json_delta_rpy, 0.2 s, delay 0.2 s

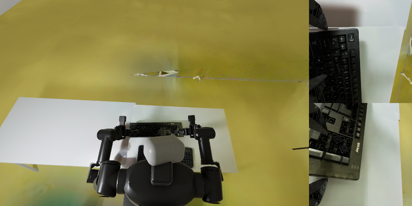R 492 -174 68, 39 45 -80, 32 -88 -34, 92. L 471 206 69, 48 -36 -80, -14 -93 34, 92. Camera -111 40 1378, 56 0 -83, 4 -100 3

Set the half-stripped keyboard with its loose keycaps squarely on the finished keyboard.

{"right": {"position": {"x": -0.1, "y": -0.3, "z": -0.3}, "rotation": {"roll": 0.0, "pitch": 0.1, "yaw": 0.0}}, "left": {"position": {"x": -0.2, "y": -0.3, "z": 0.1}, "rotation": {"roll": 0.0, "pitch": 0.3, "yaw": 0.3}}}
